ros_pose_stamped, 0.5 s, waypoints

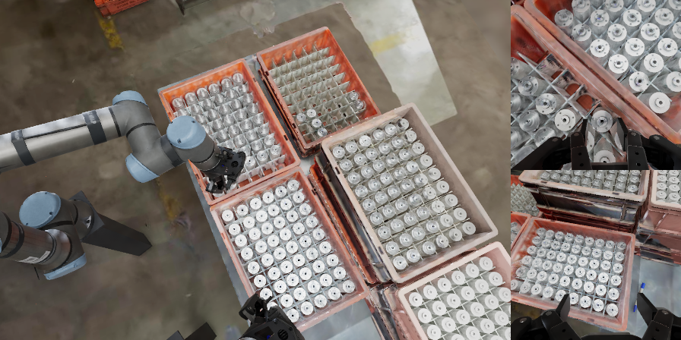R 375 -362 420, 52 2 -85, 0 -100 -2, 88. L 495 6 236, 14 -24 -96, -86 -51 0, 42. Camera 370 -273 1265, 19 24 -95, 78 -63 0
right_pose: {position: {x: 0.3755, y: -0.3618, z: 0.4199}, orientation: {x: -0.963, y: 0.001, z: -0.270, w: 0.011}}
right_gripper: {position: 0.0876}
left_pose: {position: {x: 0.4951, y: 0.0057, z: 0.2364}, orientation: {x: 0.860, y: -0.492, z: 0.120, w: 0.068}}
left_gripper: {position: 0.0415}

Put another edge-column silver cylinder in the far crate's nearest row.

left_pose: {position: {x: 0.4955, y: 0.0033, z: 0.2018}, orientation: {x: 0.860, y: -0.491, z: 0.118, w: 0.069}}
left_gripper: {position: 0.0410}
